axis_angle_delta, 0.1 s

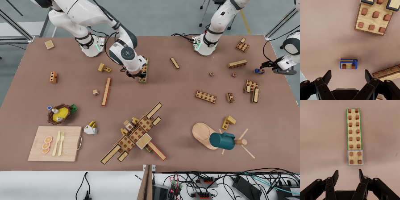R 339 -79 104, -18 3 -98, 8 100 2, 60. L 251 956 81, -26 4 -97, -17 -99 0, 89. Camera 827 28 939, -34 -2 -94, 0 100 -2

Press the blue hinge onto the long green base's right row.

right position: 0.5 -5.7 2.1; rotation: -0.55 -0.84 0.01 2.4; gripper: 5.9
left position: 0.0 0.0 0.0; gripper: 8.9
